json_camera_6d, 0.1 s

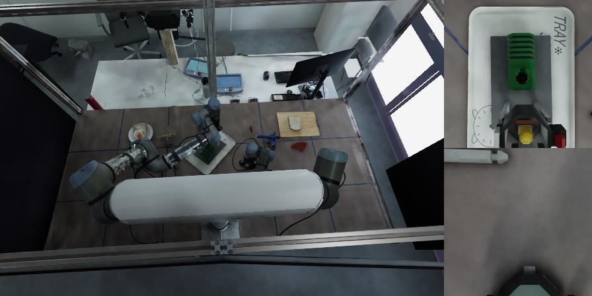R 197 126 1746, -1 42 91, -94 31 -15, 74. L -56 -131 1622, -3 45 89, -79 -56 26, 21. Camera 1651, 0 -42 -91
{"right": {"position": [0.197, 0.126, 1.746], "rotation": [0.344, 0.853, -0.393, -0.939, 0.310, -0.149], "gripper": 0.074}, "left": {"position": [-0.056, -0.131, 1.622], "rotation": [-0.617, 0.696, -0.367, -0.786, -0.561, 0.259], "gripper": 0.021}}

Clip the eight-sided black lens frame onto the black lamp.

{"right": {"position": [0.196, 0.126, 1.747], "rotation": [0.343, 0.854, -0.392, -0.939, 0.310, -0.147], "gripper": 0.071}, "left": {"position": [-0.056, -0.131, 1.622], "rotation": [-0.618, 0.696, -0.366, -0.786, -0.561, 0.259], "gripper": 0.020}}
